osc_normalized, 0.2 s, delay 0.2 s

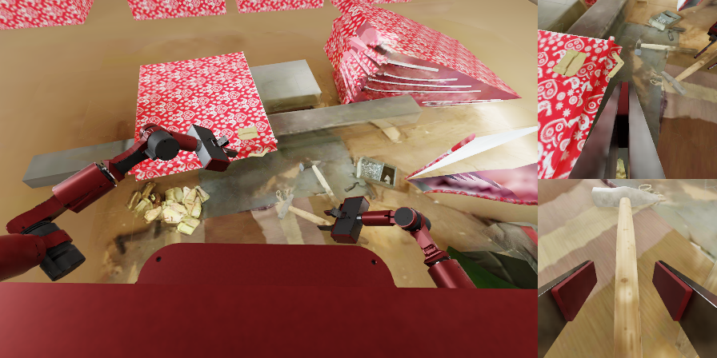R 499 -212 44, 31 60 -74, 89 -45 1, 59. L 660 120 221, 37 -62 -69, -86 -50 -1, 0. Base. Camera 96 2 901, 56 -1 -83, 1 -100 1

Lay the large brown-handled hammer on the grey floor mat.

[-0.003, -0.002, -0.038, 0.000, 0.000, 0.000, -0.12, 0.000, 0.000, 0.000, 0.000, 0.000, 0.000, 1.00, 0.000, 0.000, 0.000]
